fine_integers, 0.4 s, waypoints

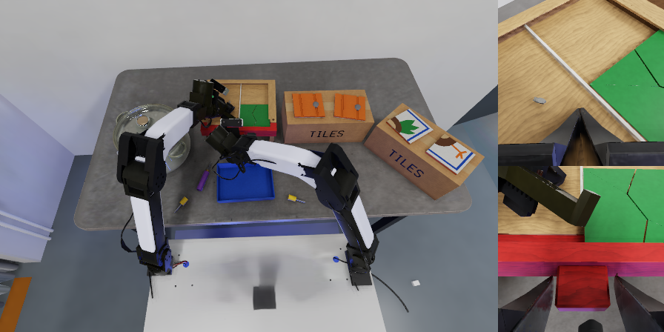R 399 56 117, 77 -5 -64, -7 -100 0, 49. L 517 79 131, 56 -51 -65, -68 -73 -1, 0. Camera -117 22 862, 47 0 -88, -3 -100 -2
39910,5643,11656,28160,-964,13222,4930,51686,7892,13095,24234,-9626,11309,0

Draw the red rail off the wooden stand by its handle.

39745,5742,11502,28281,-830,13132,0,51324,8068,12138,24375,-9616,10962,44
